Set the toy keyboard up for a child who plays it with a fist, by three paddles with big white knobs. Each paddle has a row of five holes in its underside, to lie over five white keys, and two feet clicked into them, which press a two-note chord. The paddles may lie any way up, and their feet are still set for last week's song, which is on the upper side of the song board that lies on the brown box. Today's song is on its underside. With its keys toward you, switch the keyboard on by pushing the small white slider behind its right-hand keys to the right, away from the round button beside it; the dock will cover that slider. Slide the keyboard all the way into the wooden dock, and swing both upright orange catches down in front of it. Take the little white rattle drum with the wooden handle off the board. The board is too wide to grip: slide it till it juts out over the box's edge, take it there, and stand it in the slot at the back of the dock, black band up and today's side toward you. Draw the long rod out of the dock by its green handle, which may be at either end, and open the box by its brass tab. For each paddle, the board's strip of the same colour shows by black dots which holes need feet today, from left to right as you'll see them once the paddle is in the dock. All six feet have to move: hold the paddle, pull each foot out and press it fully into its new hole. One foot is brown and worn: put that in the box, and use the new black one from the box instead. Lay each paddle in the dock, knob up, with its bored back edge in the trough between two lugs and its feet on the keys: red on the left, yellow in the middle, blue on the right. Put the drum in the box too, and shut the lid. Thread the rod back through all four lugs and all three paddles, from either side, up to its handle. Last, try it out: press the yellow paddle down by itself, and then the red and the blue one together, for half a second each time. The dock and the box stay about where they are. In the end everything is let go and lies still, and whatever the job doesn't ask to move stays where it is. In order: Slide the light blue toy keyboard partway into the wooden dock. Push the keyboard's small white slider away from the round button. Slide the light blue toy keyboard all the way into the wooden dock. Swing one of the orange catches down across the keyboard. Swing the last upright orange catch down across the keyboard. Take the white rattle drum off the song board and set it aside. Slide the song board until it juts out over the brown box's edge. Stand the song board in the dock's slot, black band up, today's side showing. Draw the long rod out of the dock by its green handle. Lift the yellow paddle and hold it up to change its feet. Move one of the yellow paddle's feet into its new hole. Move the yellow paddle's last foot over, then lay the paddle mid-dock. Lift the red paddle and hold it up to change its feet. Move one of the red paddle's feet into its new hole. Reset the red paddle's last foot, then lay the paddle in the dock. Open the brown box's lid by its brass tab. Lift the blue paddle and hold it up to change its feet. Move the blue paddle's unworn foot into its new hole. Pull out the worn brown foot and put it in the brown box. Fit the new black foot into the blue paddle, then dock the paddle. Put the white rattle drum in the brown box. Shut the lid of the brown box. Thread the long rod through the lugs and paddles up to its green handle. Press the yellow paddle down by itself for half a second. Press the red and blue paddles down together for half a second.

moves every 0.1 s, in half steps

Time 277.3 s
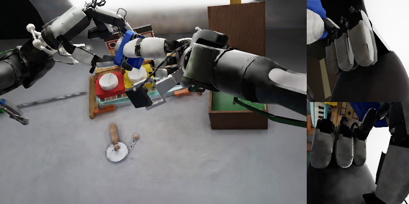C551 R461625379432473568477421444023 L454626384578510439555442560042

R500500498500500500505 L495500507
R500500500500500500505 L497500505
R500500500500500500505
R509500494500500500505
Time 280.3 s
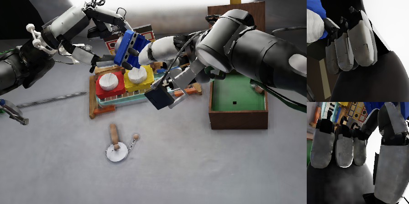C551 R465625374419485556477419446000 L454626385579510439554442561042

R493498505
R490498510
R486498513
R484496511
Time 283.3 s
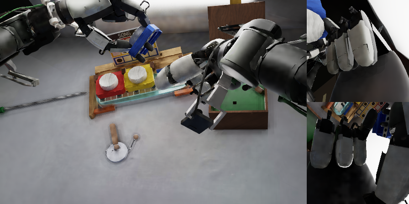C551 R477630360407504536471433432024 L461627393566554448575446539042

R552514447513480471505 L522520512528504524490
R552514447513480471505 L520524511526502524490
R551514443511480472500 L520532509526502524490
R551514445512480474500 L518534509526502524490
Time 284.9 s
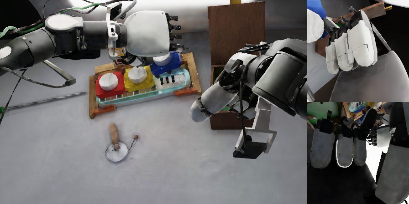C551 R490634346405525520470449419024 L469651400517598497598483510042

L503514504
L501518504505498503490
L499518506505498505490
L497518505
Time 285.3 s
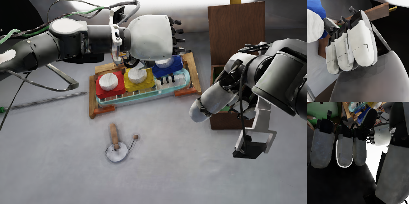C551 R490634346405525520470449419024 L470654400516599500598485510042

L499516504503500504490
L500512502
L498506502
hold
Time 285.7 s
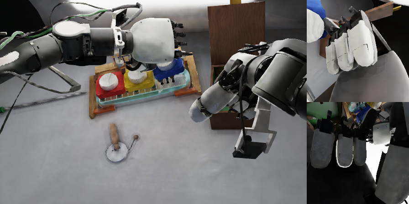C551 R490634346405525520470449419024 L470655400515599500598485510042

L499500504
L499500504
L499500504
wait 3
L498508502502498500490
L498514502
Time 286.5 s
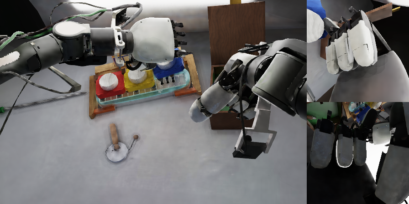C551 R490634346405525520470449419024 L470656401515599502598485510042

L498522498
L500524498
L491516495
L483508493
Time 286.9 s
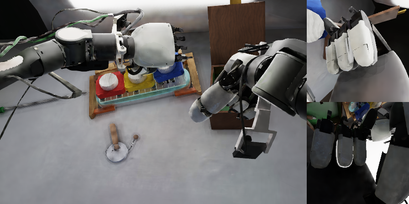C551 R490634346405525520470449419024 L469659401514599502598485510042

L489510496498500513490
L498514500498500523490
L507510505500500522490
L509510505502500514490
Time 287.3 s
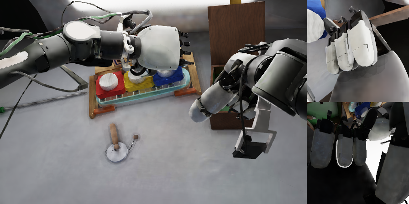C551 R490634346405525520470449419024 L469661400503600500599497510042

L509512505501500508490
L507514503
L505508503
L502506502
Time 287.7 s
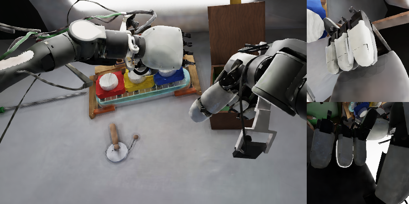C551 R490634346405525520470449419024 L470662401500600500599500510042

L500504502
hold
hold
hold
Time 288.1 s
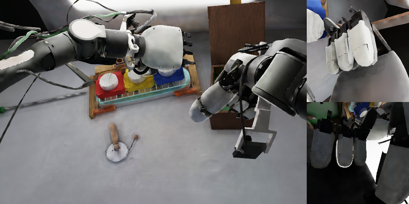C551 R490634346405525520470449419024 L470662401500600500599500510042

L500504498
hold
L500502500500500502521
L500502500500500502521
L495476495500500500517
L488450492498500500511
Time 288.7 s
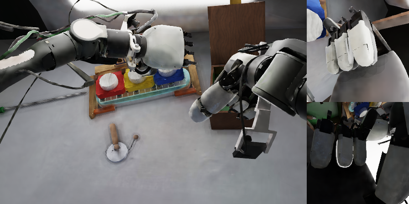C551 R490634346405525520470449419024 L470661400499600499599501511050

L468448477496498499508
L450458466493496497506
L438476458492494499505
L431486455492494499505
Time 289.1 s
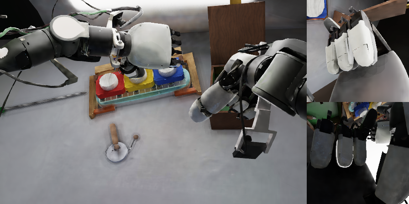C551 R490634346405525520470449419025 L464654393501600494599500513052

L431488453491494497505
L431492451490494500500
L431504453490494500483
L433512455489494498483
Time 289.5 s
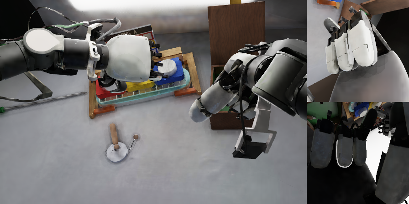C551 R490634346405525520470449419025 L454654383503599488599499515048

L435518454487492498489
L438526456488492500495
L442534457490494500500
L448536458490494500500
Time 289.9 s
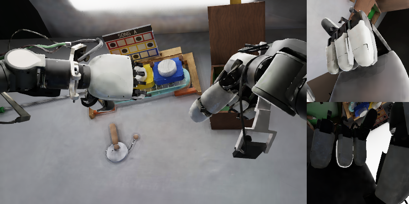C551 R490634346405525520470449419025 L444660375505598482598499519040

L462524470490496502500
L470518477492496501500
L474514480496498499500
L476516478494498499500
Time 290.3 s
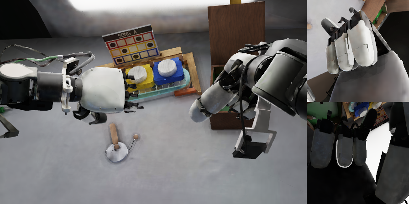C551 R490634346405525520470449419025 L439664371505598479598500521040

L478514479494498499500
L483510485494498499500
L485508486
L488506488
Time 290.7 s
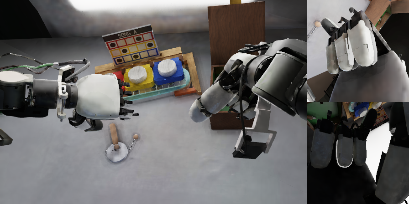C551 R490634346405525520470449419025 L436667369505597476598500522040

L488506488496498499500
L490506488
L490506490
L493502493
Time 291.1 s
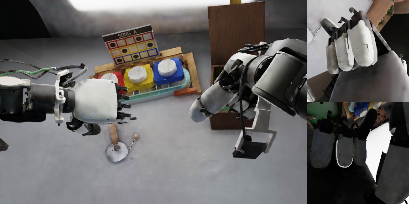C551 R490634346405525520470449419025 L434668367506597475597500523040

L497498494
L500496498
L500496498
hold
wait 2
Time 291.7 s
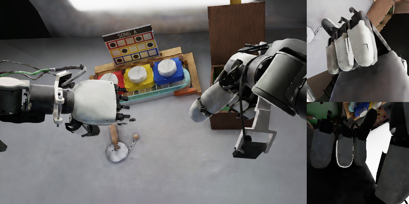C551 R490634346405525520470449419025 L434668366506597475597500523040

hold
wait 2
L502518498
L503532493
L504536489
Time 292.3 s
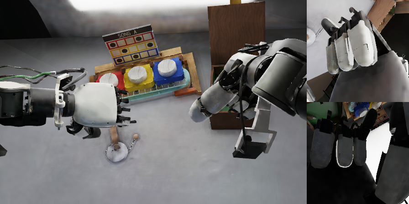C551 R490634346405525520470449419025 L434671366506597475597499522040

L504534489
L505528493
L503524493
L503520493
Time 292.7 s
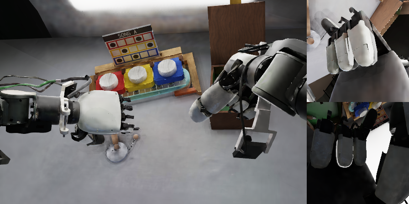C551 R490634346405525520470449419025 L435675365506597475597499522040

L501518494
L501518496
L500516498
L502514498
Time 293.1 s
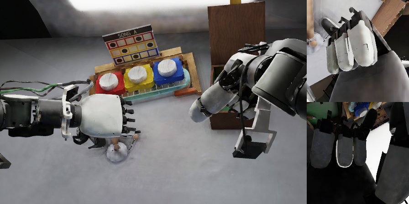C551 R490634346405525520470449419025 L435677364507596475597499523040

L501510496498502500461
L501510496500502502461
L503508495500502500478
L502504498500500500493
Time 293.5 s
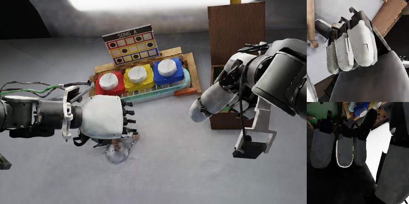C551 R490634346405525520470449419025 L435678364506597475598499522011

L500504498498500500493
L502504498498500500493
hold
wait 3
R511498506513498492500 L504472499
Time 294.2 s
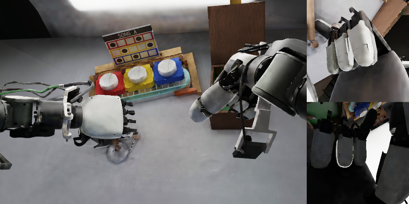C551 R490634347405525520470451419025 L435678364506596473597500523011

R522498510524496486500 L506442499
R517500505516496489500 L507450503
R519502505512496490500 L525456518506498497493
R520500509516496489500 L546462521
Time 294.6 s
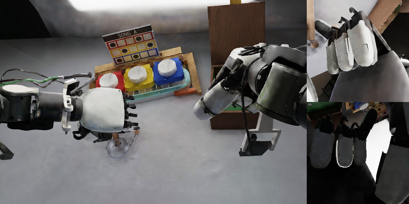C551 R492634349407529520469463412025 L438671364506596473597501524011

R522500508518494487500 L565456523504496499493
R517500503510494490500 L555466515
R519500507512494490500 L556468517
R524498512516492487500 L559466523502496498493
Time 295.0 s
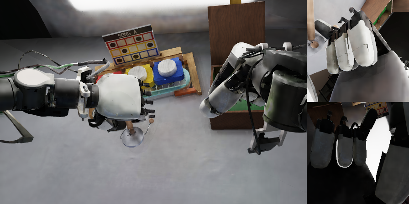C551 R495634350408534519471474408025 L448666366506596472597501526011

R528500509517490483500 L562462530506496497493
R528500511516490485500 L567462527506498497493
R531502513517488483500 L569466523504498499493
R527500514514490485500 L562468520
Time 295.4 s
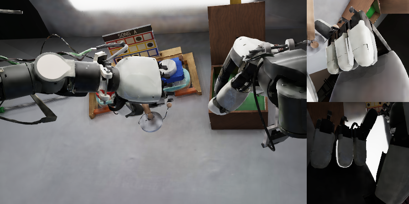C551 R498634352410541516477487403025 L460660370507596473596501529011

R535500514513488484500 L566472521504500499493
R540496518514488485500 L571478522500496500493
R544498519511488484500 L575478524
R553498524506492489500 L579484521504500499493
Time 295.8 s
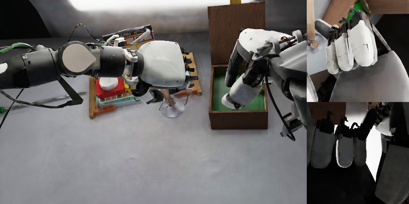C551 R504634355413548511486496401025 L472657375508596474595501532011

R560496528501494494500 L580492519502498498493
R568496533 L583496520502498498493
R547494526500500500500 L557496513
R549494528498500502500 L557498513
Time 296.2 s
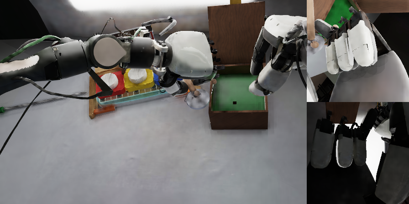C551 R516633359414551509488496401025 L485657378509596475594500533011

R556496533495498505500 L562504518500496500493
R568498541493498505500 L573506522
R558498533494502501500 L559500512
R551502528495500495500 L563500510500498498493
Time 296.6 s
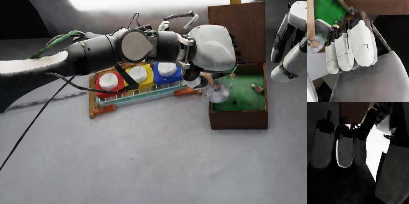C551 R526633365412547507488492401025 L496658381509597476593500536011

R545502529495494495500 L567504515500496500493
R550504534493494497500 L575506522500494500493
R539500526 L558500508
R541500527497498492500 L534498498
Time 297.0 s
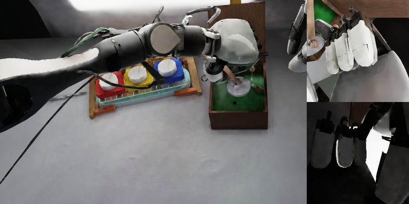C551 R534634369413549502491488401025 L507659384510597476592500538011

R540500530496492487500 L511496496
R533502529498492486500 L498496502
R531500525496498487500 L493494509
R527498518494500487500 L493494509
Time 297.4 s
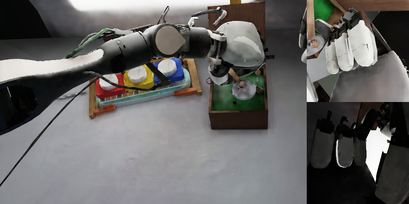C551 R541634373418557497493484402025 L508660383510596475593500537011

R525498518497498484500 L493494507
R514498512498498490500 L495496507
R510496510499500492500 L497496505
R512496510497502492500
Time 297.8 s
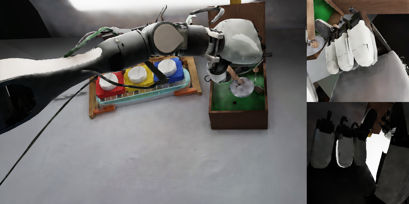C551 R543634375422562495492483402025 L507659384510597476593500538011

R514498512496502490500
R516498509496502490500
R514498510498502490500
R512496510499502492500
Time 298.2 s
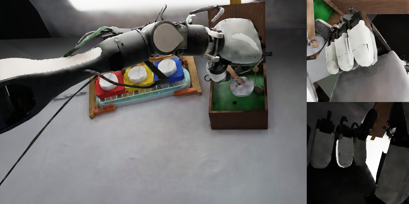C551 R546634376426567495490481402025 L507659384510597476593500538011

R507496507
R503498504
hold
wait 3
L498516500500504500493
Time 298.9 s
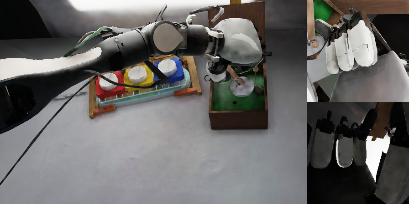C551 R547634377427568494489480403025 L507659384510597476593499537011

L498526502
L496530501496502501493
L496528499
L501524494
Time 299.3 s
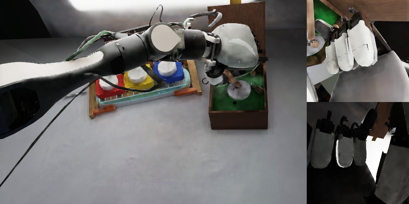C551 R547634377427568494489480403025 L506663385509597476593500536011

L503520495
L504518497
L504518497
L501518496
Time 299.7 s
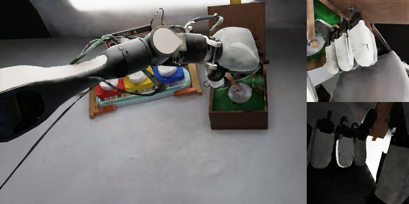C551 R547634377427568494489480403025 L506666385509596475594500535011

L501518496
L502512498
L502506498
L502502498
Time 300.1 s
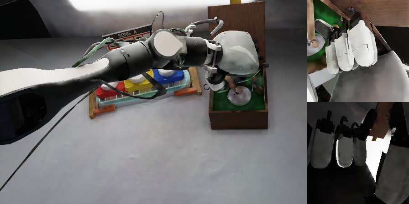C551 R547634377427568494489480403025 L506668385509596475593500536011

L504502497
L504502497
L502502498
hold
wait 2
